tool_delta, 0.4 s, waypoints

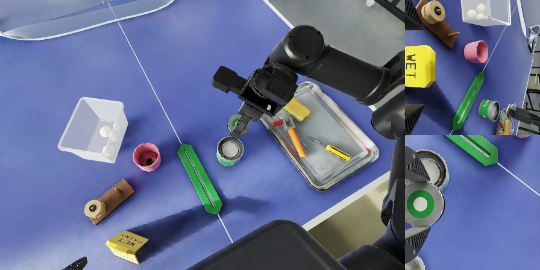R 116 636 344, -14 98 11, 46 -3 89, 72. L -223 619 -43, 26 55 79, 95 0 -31, 105. Camera 756, 0 90 43, 100 0 0

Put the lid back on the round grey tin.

R490436511507479480485 L500500500500500500499
